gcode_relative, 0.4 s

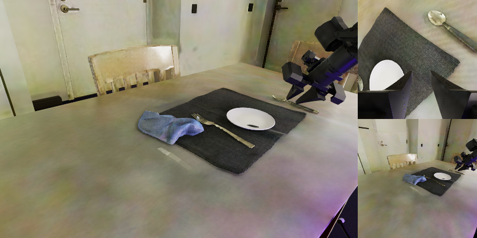R 458 -173 67, 55 -4 -84, -60 -71 -36, 30. Camera 194 512 331, 66 -58 -47, -64 -77 3

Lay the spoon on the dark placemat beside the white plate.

G91 G1 X3.7 Y-19.3 Z-1.2 A-4.1 B1.6 C6.6 S29.6
